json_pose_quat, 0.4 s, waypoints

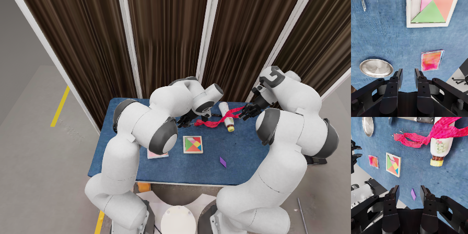R 516 -335 207, -28 56 -78, 18 -76 -62, 40. L 478 29 150, -13 54 -83, -99 -9 9, 24. Camera -127 35 1111, 56 2 -83, 7 -100 2
{"right": {"position": [0.516, -0.335, 0.207], "rotation": [0.316, -0.934, -0.133, 0.102], "gripper": 0.040}, "left": {"position": [0.478, 0.029, 0.150], "rotation": [0.161, -0.699, 0.653, 0.242], "gripper": 0.024}}

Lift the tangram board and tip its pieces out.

{"left": {"position": [0.472, -0.043, 0.067], "rotation": [0.235, -0.690, 0.636, 0.254]}}
